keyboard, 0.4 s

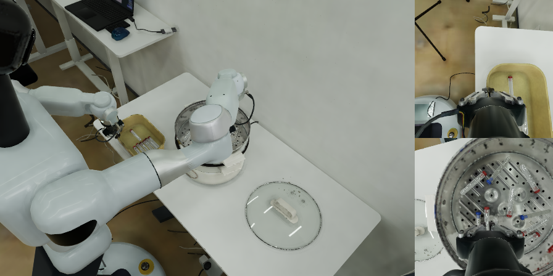R 72 999 842, 0 100 1, -43 -1 90, 10. L -403 1106 948, -6 96 29, 75 -15 64, 4. Camera 1153, 0 76 65, 100 0 0

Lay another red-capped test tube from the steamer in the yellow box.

R> a7 r11 e1 x10 L> x4
